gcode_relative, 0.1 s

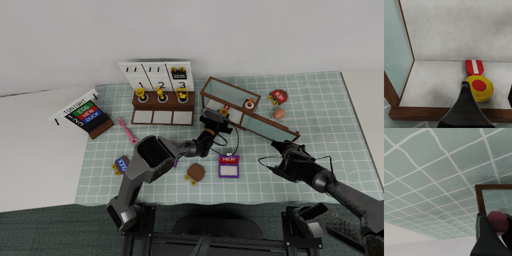R 245 -293 87, 50 -27 -82, 47 88 0, 20. L 410 -49 42, 81 -43 -39, -46 -89 1, 41. Camera 0 0 850, 39 10 -91, 2 -100 -9

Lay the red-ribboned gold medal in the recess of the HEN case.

T1 G91 G1 X0.0 Y0.0 Z0.0 A0.0 B0.0 C0.0 S0.0
T2 G91 G1 X1.6 Y-0.3 Z-0.6
